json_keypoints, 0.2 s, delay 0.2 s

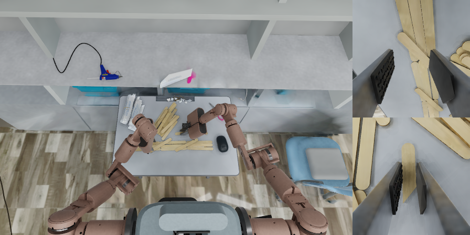R 524 -18 17, -3 51 -86, 100 7 1, 16. L 427 154 74, -2 -10 -99, 98 -19 0, 41. Camera 27 51 1311, 42 -2 -91, -1 -100 2
{"right": {"points": [527.4, -79.1, 119.7, 506.3, -19.0, 16.5, 541.7, -16.7, 16.7]}, "left": {"points": [430.0, 166.3, 193.7, 457.5, 147.8, 74.3, 397.2, 159.6, 74.4]}}

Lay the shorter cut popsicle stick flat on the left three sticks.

{"right": {"points": [526.2, -79.8, 132.2, 506.6, -19.7, 29.0, 538.4, -17.6, 29.1]}, "left": {"points": [430.2, 166.2, 193.8, 458.1, 147.8, 74.4, 396.9, 159.7, 74.5]}}
